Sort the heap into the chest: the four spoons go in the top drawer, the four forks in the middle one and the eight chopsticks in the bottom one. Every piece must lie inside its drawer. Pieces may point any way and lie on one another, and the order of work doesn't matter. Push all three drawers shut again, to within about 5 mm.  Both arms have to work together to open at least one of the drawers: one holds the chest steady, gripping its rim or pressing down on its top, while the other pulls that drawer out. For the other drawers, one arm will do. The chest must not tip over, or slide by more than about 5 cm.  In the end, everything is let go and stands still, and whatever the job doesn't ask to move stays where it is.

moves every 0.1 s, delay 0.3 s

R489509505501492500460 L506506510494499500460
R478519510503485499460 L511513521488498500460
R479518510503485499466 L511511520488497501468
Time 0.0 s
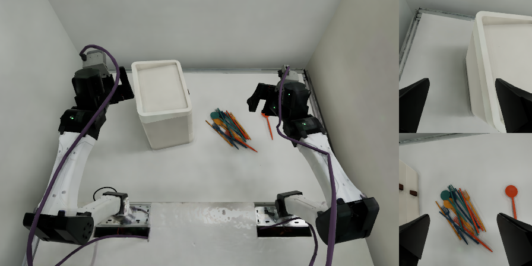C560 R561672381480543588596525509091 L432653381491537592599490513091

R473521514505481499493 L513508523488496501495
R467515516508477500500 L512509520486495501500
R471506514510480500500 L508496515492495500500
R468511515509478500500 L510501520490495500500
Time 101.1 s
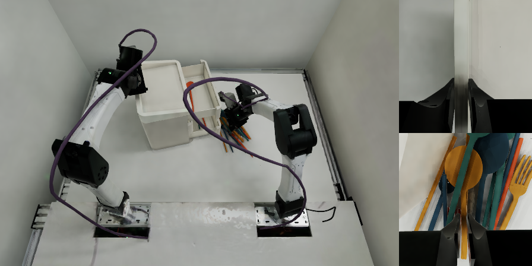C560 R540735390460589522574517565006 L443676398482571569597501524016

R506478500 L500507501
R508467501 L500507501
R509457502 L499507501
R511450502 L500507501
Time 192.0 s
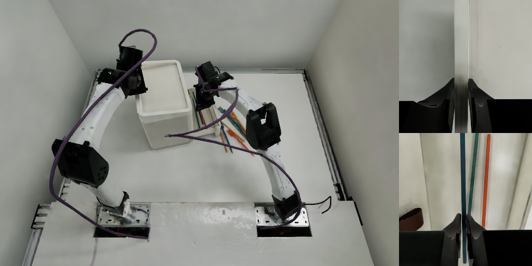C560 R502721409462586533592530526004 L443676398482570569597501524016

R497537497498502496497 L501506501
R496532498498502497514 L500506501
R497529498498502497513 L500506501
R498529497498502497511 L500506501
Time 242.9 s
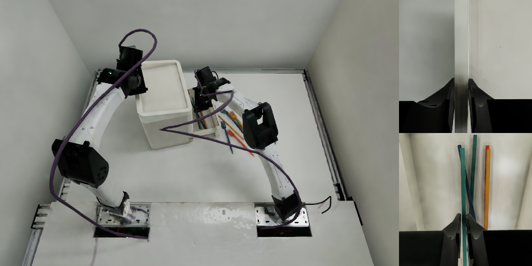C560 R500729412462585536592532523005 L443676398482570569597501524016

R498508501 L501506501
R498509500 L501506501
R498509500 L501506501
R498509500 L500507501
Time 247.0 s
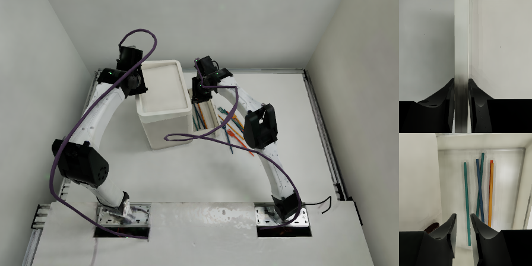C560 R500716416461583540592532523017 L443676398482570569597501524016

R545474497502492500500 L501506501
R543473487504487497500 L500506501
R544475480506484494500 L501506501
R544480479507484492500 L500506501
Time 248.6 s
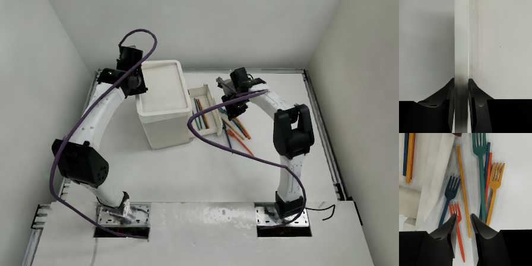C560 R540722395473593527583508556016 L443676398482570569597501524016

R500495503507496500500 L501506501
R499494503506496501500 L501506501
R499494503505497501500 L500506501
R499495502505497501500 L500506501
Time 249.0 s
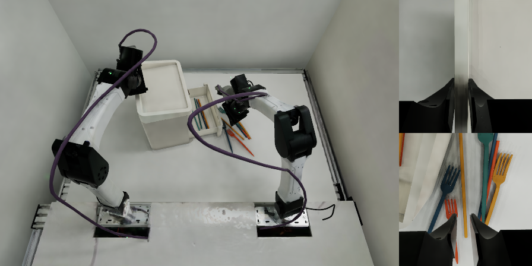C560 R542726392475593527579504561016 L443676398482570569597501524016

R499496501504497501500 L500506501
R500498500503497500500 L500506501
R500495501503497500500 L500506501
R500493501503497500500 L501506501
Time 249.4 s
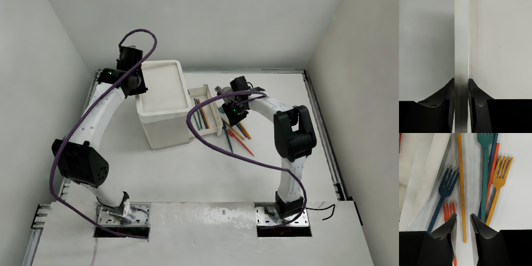C560 R542728393475592529579503561016 L443676398482570569597501524016

R500493500502497500500 L501506501
R500493499502497500500 L501506501
R500493498502497500500 L500506501
R500493498502497500500 L500506501
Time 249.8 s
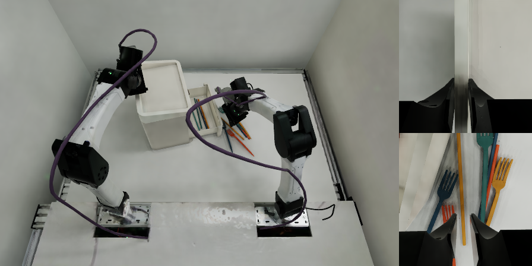C560 R542729393475592530579502561016 L443676398482570569597501524016

R500493498501497500500 L500506501
R500493498501497500500 L501506501
R500492499502497500500 L501506501
R500492499502497500500 L501506501
R500492499 L500506501
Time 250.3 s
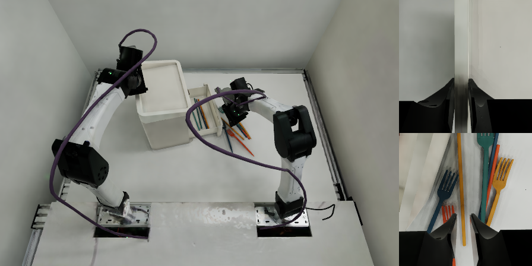C560 R541729393475592530579502562016 L443676398482570569597501524016

R500492499 L500506501
R500492499 L500507501
R500492498 L501507501
R500492499 L501506501
R500493498 L501507501
R500492499 L500506501
R500492499 L500506501
R500492499 L500506501
R500492499 L501506501
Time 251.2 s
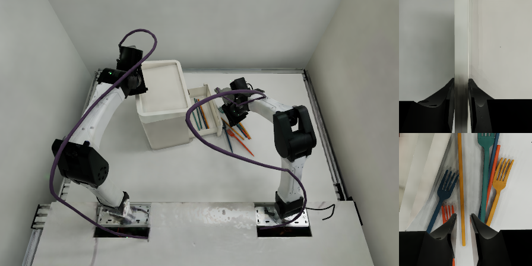C560 R542729393475592530578501562016 L443676398482570569597501524016

R500492499 L501506501
R500492499 L501506501
R500492499 L500506501
R500492499 L500506501
R500492499 L500506501
R500493500 L501506501
R500496499 L501507501
L501506501
L500507501
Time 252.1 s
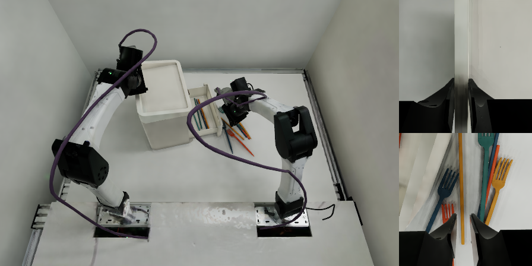C560 R542728393474592531577500564016 L443676398482570569597501524016

L500506501
R500506497 L500506501
R499510497 L501507501
R499512496 L501506501
R498510499 L501506501
R497510502 L500506501
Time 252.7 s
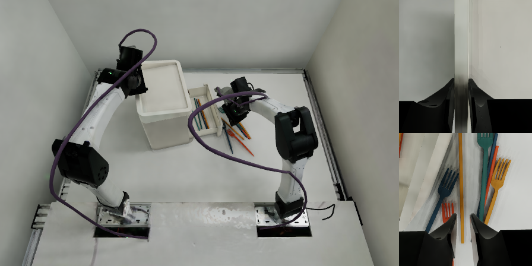C560 R542728393474592531577500564016 L443676398482570569597501524016

R497510503 L500506501
R497511504 L500506501
R497510503 L501506501
R498509502 L501506501
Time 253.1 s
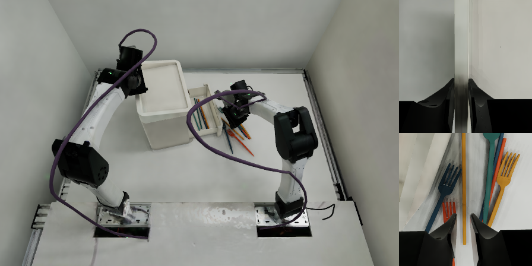C560 R542731391474592530577500564016 L443676398482570569597501524016

R498508502 L501506501
R499508501 L500506501
R498508501 L500506501
R499508501 L500506501
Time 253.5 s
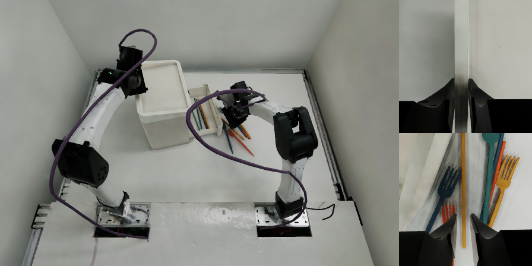C560 R542731392474591531577500564016 L443676398482570569597501524016

R499508501 L501506501
R499508500 L501506501
R499508500 L500506501
R499508500 L500506501
R499508500 L500506501
R499508500 L501506501
R499508500 L501506501
R499508500 L500506501
R499508499 L500506501
R500507498 L500506501
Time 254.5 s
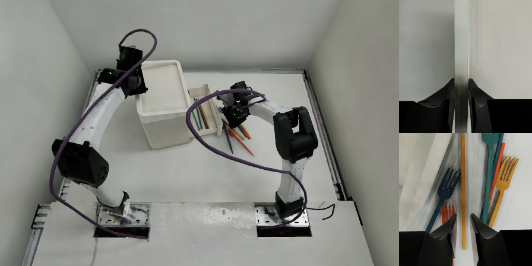C560 R542731392474591532577500564016 L443676398482570569597501524016

R500504499 L501506501
R500503499 L501506501
R500503499 L501506501
R500503499 L500506501
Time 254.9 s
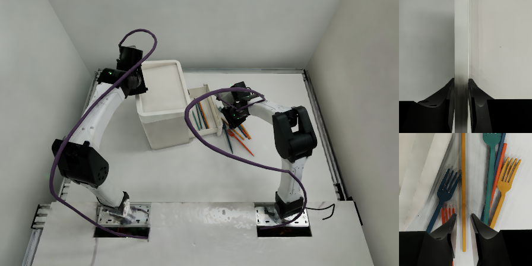C560 R541733392474591532577500564016 L443676398482570569597501524016

R500503499 L500506501
R500503499 L500506501
R500503499 L501506501
R500503499 L501507501
L501506501
L500506501
L500506501
L500506501
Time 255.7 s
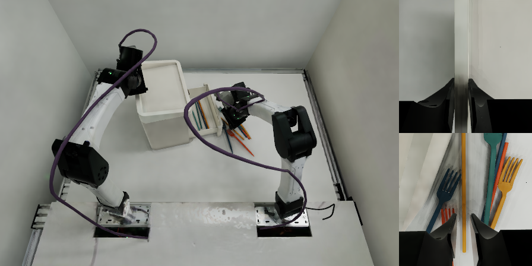C560 R541733392474591531577500564016 L443676398482570569597501524016

R500502500 L501507501
R500505501 L501506501
R500508501 L501506501
R501510500 L500506501
R501509500 L500506501
R500508500 L500506501
R500508502 L501506501
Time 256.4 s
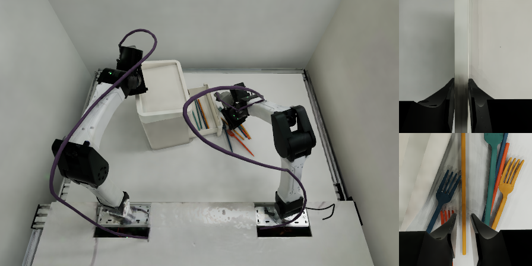C560 R541735392474592531577500564016 L443676398482570569597501524016

R500508502 L501506501
R500500500 L500506501
R500500500 L500506501
L500506501
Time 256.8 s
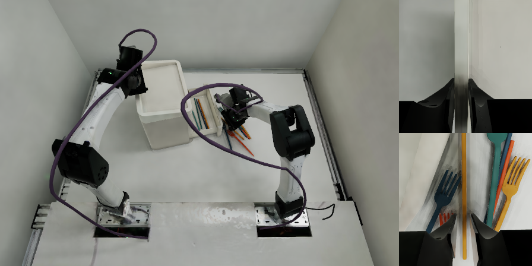C560 R541737392474591531577500564016 L443676398482570569597501524016

L501506501
R500500499499500500484 L501506501
R500500499499500500484 L501507501
R500500499499500500491 L500506501
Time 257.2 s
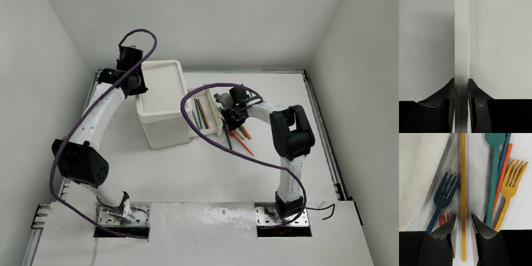C560 R541737393474591532577500564016 L443676398482570569597501524016

L500506501
L500506501
L501506501
R501489499 L501506501
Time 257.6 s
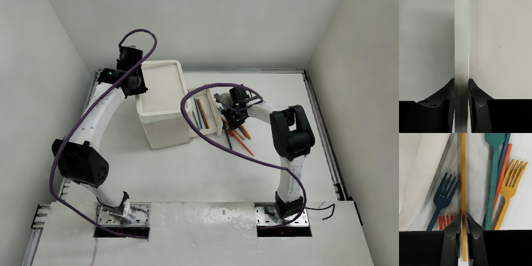C560 R541737393474591532577500564004 L443676398482570569597501524016

R502478499 L501507501
R502468499 L500507501
R502459502 L500506501
R502451504 L500506501
R502445505504500501497 L501506501
R503453504505500502497 L501506501
R502463503505500502497 L501506501
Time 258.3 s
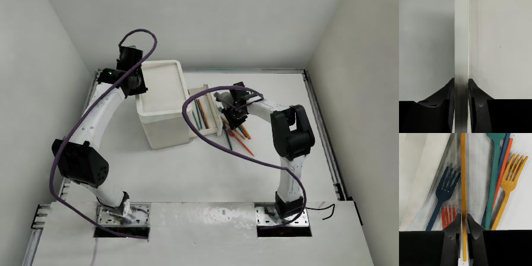C560 R542734391475593527577502564004 L443676398482570569597501524016

R503474502504500501497 L500506501
R502480502504499501497 L500506501
R502480505505500501497 L500506501
R501479507505500502497 L500506501
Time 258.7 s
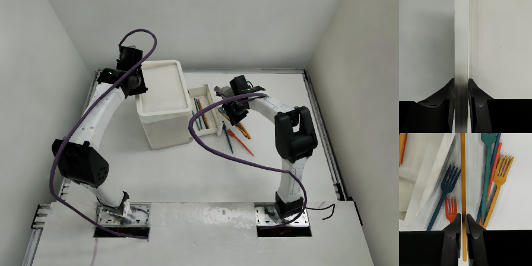C560 R541726392475593528577502564004 L443676398482570569597501524016

R501479507506500502497 L500506501
R501479507506500502497 L501506501
R500479508506500502497 L501507501
R501479508506500502497 L501506501
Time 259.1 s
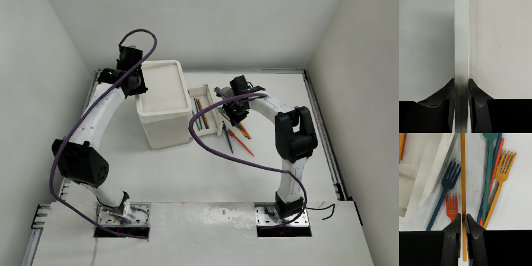C560 R542726391475593526577502564004 L443676398482570569597501524016

R501479508506500502497 L500506501
R500479508506500502497 L500506501
R500479507506500502497 L500506501
R500479507506500502497 L501507501
R501479508506500502497 L501506501
R501479508506500502497 L501506501
R501479508506500502497 L500506501
R500479507506500502497 L500506501
R500479507506500502497 L500506501
R500480507506500502497 L501506501
R500482507505499502497 L501506501
R500483507505500502497 L501506501
R500483507505500502497 L500506501
R501483507505500501497 L500506501
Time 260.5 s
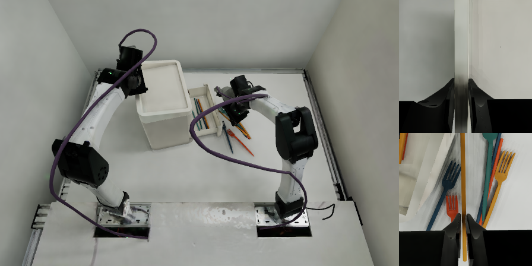C560 R542725391475593527577502564004 L443676398482570569597501524016

R501483507505500501497 L500506501
R493477518504506505497 L501506501
R485471529502513509497 L501506501
R478467539501519513497 L501506501
R476475540497523515497 L500506501
R477487532492525515497 L500506501
R478490528490525514497 L500507501
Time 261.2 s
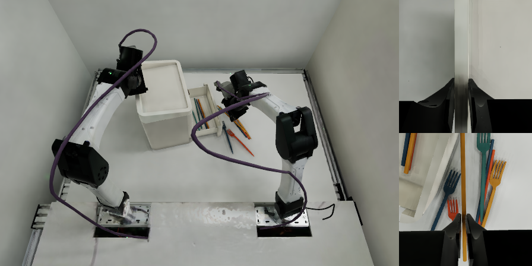C560 R539718396472591532580503560004 L443676398482570569597501524016

R484493518492519510497 L501507501
R478493512494517509497 L501506501
R470494508494515508497 L501506501
R464494509495514508497 L500506501
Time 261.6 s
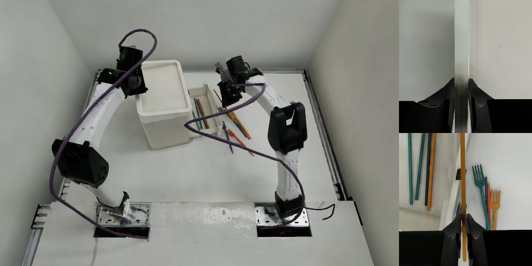C560 R531712409467587537589516542004 L443676398482570569597501524016

R456498504497510506497 L500506501
R455504494497507503497 L501506501
R458506491498506501497 L501506501
R462514494499505500497 L501506501
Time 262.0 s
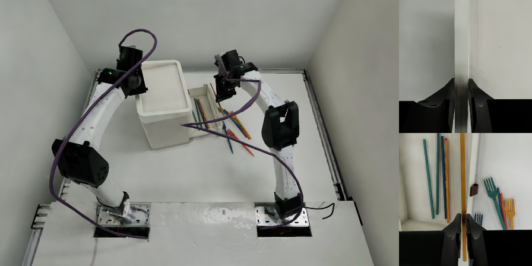C560 R523709413465586538592525529004 L443676398482570569597501524016

R466523497500505499497 L500506501
R476525501501505498497 L500507501
R484530506503504499497 L500506501
R491531508504504499497 L501506501
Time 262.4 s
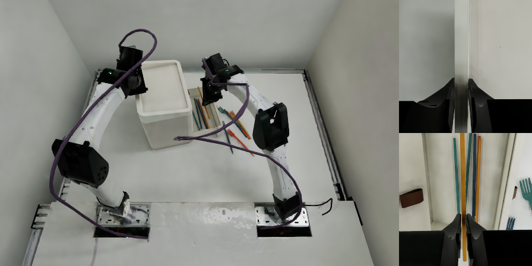C560 R509710409462586535592529526004 L443676398482570569597501524016

R495532508504504499497 L501506501
R496527509504503499497 L501506501
R495521510505502499497 L500506501
R495520509504502499497 L501506501
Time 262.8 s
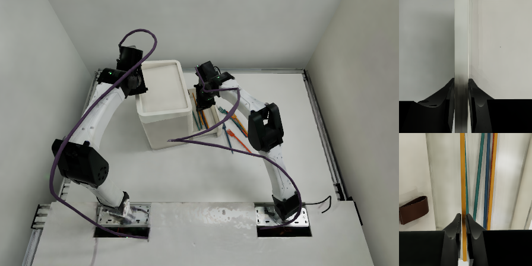C560 R503719406464587534593529524004 L443676398482570569597501524016

R497521507503502499497 L500506501
R498521505503502499497 L501506501
R499520505503502498497 L500506501
R499519505503501498497 L501506501
